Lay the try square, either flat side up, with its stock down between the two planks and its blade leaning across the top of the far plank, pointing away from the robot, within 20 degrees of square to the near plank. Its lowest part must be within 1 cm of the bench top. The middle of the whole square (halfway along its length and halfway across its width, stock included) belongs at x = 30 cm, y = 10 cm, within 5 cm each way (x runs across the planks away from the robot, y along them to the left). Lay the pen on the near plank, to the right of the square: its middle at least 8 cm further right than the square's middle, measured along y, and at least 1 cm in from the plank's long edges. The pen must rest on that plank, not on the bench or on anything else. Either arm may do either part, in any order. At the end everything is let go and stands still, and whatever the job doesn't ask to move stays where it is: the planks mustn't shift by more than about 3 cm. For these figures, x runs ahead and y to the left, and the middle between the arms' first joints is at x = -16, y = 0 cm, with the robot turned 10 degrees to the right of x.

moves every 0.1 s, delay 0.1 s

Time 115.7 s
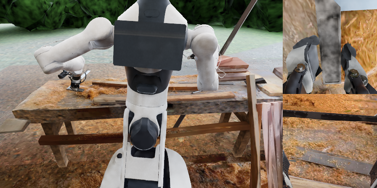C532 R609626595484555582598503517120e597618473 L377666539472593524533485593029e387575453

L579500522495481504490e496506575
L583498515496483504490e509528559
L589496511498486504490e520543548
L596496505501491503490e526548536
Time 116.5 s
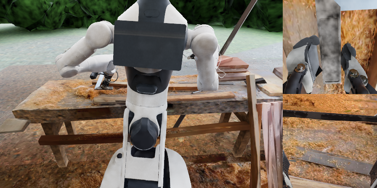C532 R609626595484555582598503517120e597618473 L434668544465590525509477597028e396592481

L566500501508502500490
L564499502510501502486e537450620
L567500500511500503500e568445626
L563503502511500505500e584452611
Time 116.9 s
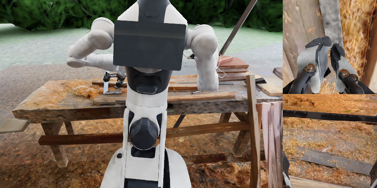C532 R609626595484555582598503517120e597618473 L460670541471591530507471595000e407586507

L553505507512501507500e592461588
L536505512510503507500e574475554
L524505511505504504500
L510505503
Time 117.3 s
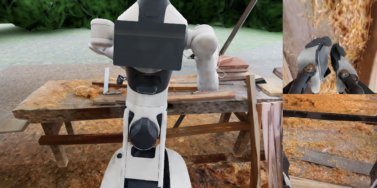C532 R609626595484555582598503517120e597618473 L477673542466586539510462592000e430578531

L503502500
hold
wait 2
L485499502500499497540
L471497503499498494540
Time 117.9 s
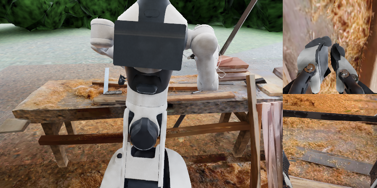C532 R609626595484555582598503517120e597618473 L477673542468587539509462592010e428576530

L454495504499497492536
L448494504499497490516e439469478
L442499503499496490505e439470468
L443503504499496490500
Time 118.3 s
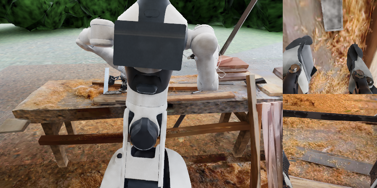C532 R609626595484555582598503517120e597618473 L457672545480591536500463593046e408568522

L451508501498496492500
L460509502499497494500
L479505502500499497500
L491501501e494501492
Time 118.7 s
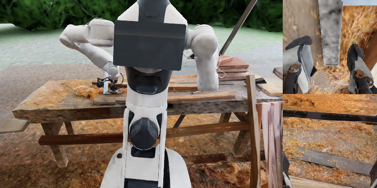C532 R609626595484555582598503517120e597618473 L441675545486593534493465593046e395562511

Le498502496
hold
hold
hold
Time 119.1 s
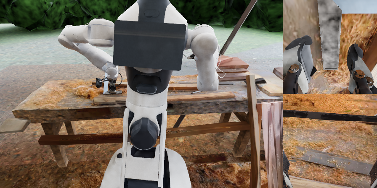C532 R609626595484555582598503517120e597618473 L442675545487593534493465593046e394562510

L499507503500500500494
L499515506501501500494
L499515507
L499513505
L500507502500501500460
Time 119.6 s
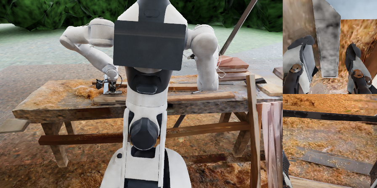C532 R609626595484555582598503517120e597618473 L441680548487593535494464593041e395564511

L501503500500501500460
L501501500500501500472
L501501500500500500472
L501501500500500500472
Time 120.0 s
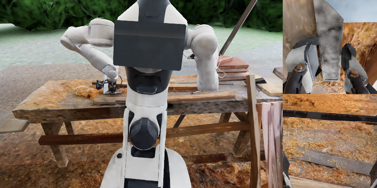C532 R609626595484555582598503517120e597618473 L441681548487593535494464593030e396565511

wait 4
L502494498501501500490
L503487497503501500490
L516487497503502500490
L528492497501504500490
L539495497500507500490
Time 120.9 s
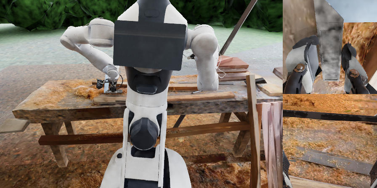C532 R609626595484555582598503517120e597618473 L446677545487592537498462593030e397565513

L539496498501506500490
L540497497500506499490e517516511
L540497496500506500490e517517509
L539499497500505500490
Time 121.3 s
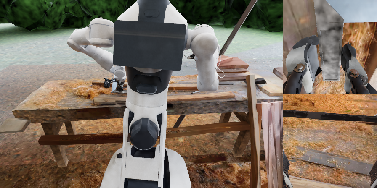C532 R609626595484555582598503517120e597618473 L461676544489592538506462592030e405570519

L539501497500504499490
L530502499
L525503500
L513502501
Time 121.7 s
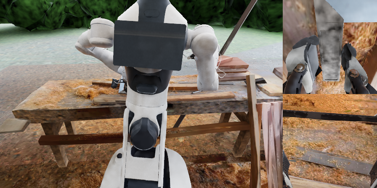C532 R609626595484555582598503517120e597618473 L474677542491592538509463592029e412575523

L505500502
L500499502
L500499502
L500499502
L500498502
L500498502
L500499502
L500499502
L501498502
L501498502
L500499502
L500499502
L501502502
L501506502499500500490
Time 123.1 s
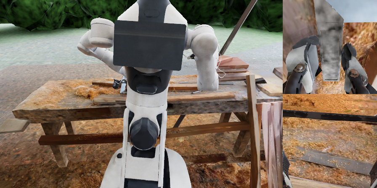C532 R609626595484555582598503517120e597618473 L475678542491592538509463592029e414577523

L501507501
L501506501
L502503501
L501501501
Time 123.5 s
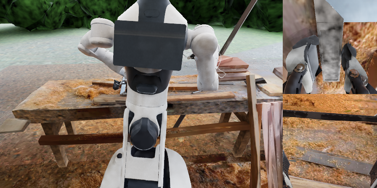C532 R609626595484555582598503517120e597618473 L475680542491592537509464593029e415578523

hold
hold
L501500502500500500518
L501499503500500500518
L501498503500500500515
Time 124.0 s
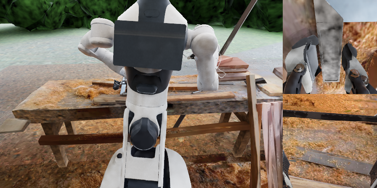C532 R609626595484555582598503517120e597618473 L475680543491592537509463593043e415578523

hold
L501486495
L502473491
L492460493498506492500
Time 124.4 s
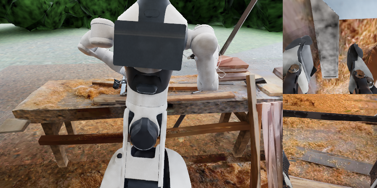C532 R609626595484555582598503517120e597618473 L476675541490592537510464593046e410573521

L480453496497512485500
L471458500497511487500
L475466500497510488500
L486481502499505493500e474483467
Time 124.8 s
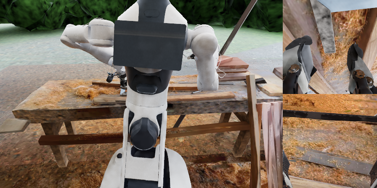C532 R609626595484555582598503517120e597618473 L468659539516594531520466592046e394560510

L493494501
hold
hold
hold
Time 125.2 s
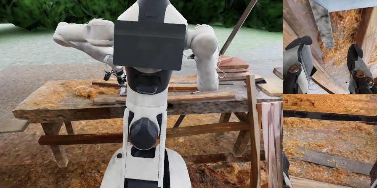C532 R609626595484555582598503517120e598618473 L466658540517593531520466592046e389557504

hold
R500503496499496497500
R500506491498492495500
R501512484497487492500
R500516480496483489500
R502519477495481487500
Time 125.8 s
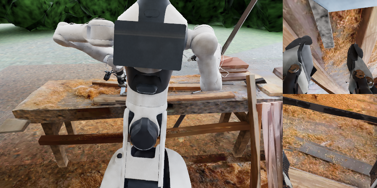C532 R608630590475560576593492536120e603616470 L466658540517593531520466592046e389557504

R501519476495480486500
R502520475495480486500
R500519476496480487500e536478483
R501519476495480487500e538474484
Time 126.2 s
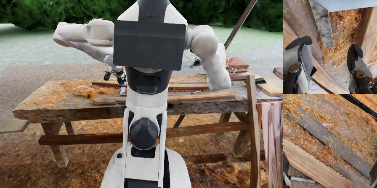C532 R607636580467569565575478562120e613611465 L466658540517593531520466592046e389557504

R503521473494479485500
R502520475495480486500
R501519475495480487500e544452491
R503521472494479485460e543445495
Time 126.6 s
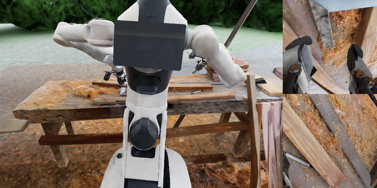C532 R607644570463579549547471583120e626599461 L466658540517593531520466592046e389557504

R505521473495479484460
R503519474495479485460
R501517475495479486460e517461509
R503516476495479485463
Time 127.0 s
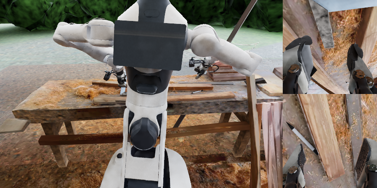C532 R608652559469589533513470595061e638581462 L466658540517593531520466592046e389557504

R503516476496479485478
R501514478496479487493
R500514478496480488500
R502509484497485490500
